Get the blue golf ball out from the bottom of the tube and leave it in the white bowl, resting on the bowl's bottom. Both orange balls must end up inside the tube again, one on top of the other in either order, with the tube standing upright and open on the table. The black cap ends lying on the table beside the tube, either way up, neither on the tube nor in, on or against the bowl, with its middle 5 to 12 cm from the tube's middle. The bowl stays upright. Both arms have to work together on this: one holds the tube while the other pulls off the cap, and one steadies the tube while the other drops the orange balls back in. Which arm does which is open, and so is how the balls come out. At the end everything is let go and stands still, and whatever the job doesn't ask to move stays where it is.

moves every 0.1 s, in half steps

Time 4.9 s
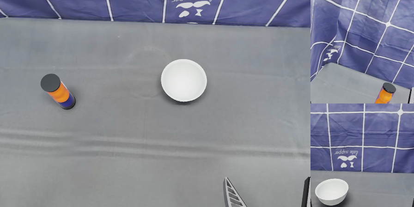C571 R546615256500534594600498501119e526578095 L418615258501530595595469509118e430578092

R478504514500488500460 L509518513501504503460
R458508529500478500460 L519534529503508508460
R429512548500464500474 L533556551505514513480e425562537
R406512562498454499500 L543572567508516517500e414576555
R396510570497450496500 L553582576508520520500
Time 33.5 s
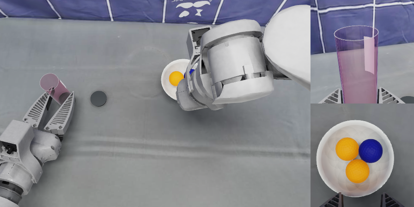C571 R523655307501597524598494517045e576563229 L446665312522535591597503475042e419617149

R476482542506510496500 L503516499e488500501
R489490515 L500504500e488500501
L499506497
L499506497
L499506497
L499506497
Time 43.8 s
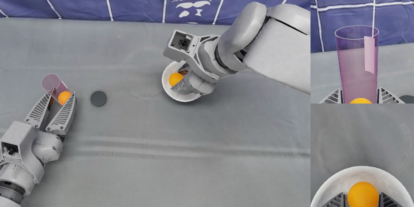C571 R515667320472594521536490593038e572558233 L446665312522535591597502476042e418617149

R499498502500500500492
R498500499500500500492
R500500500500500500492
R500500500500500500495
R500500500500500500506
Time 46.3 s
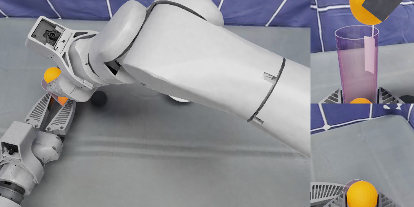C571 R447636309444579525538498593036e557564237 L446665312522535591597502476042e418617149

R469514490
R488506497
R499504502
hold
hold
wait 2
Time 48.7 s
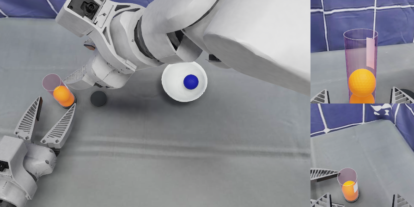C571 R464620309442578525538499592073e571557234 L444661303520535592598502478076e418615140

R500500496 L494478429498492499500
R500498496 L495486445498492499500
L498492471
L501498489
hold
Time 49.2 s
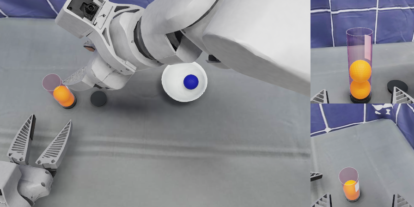C571 R464620308442578525538499593073e571557234 L443659294516536592598501482077e419612129

L502496501
L501496503
L501496503
L499496502
hold
hold
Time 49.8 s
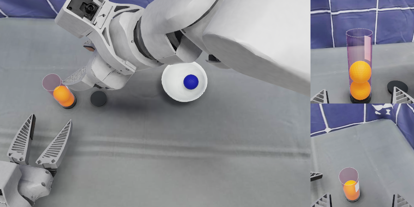C571 R464620308442578525538499593073e571557234 L443659294516535592598501482077e419612129

hold
hold
hold
hold
hold
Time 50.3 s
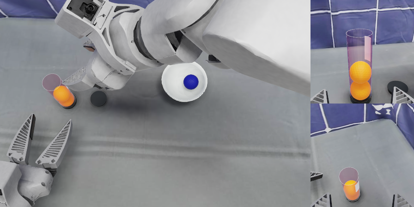C571 R464620308442578524538499593073e571557234 L443659294516535592598501482077e419612129

hold
hold
hold
hold
hold
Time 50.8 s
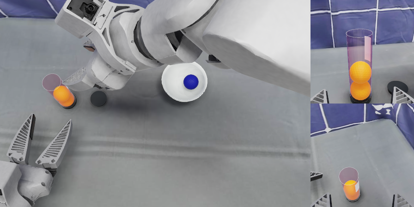C571 R464620308442578524538499593073e571557234 L443658294516535592598501482077e419612129

done
